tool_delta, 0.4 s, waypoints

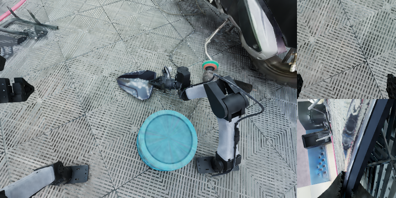R 42 693 394, -95 23 19, 21 97 -11, 7. L -407 415 199, -5 87 49, 100 1 8, 94. Camera 744, 4 92 39, 100 -4 0

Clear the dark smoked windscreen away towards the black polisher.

R495465491508500500493 L500500500
